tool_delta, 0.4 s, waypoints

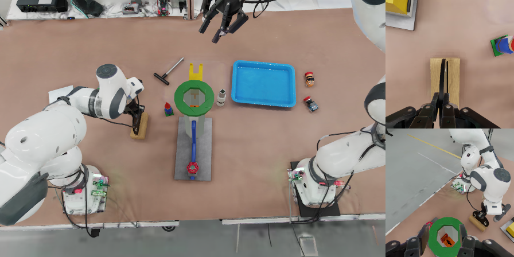R 37 518 487, -50 71 -49, -69 1 72, 44. L -286 994 460, 1 100 1, 100 -1 -8, 6. Camera 1120, -2 93 37, 100 2 0

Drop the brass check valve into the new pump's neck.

R534485477497490501501 L498499501501500500494
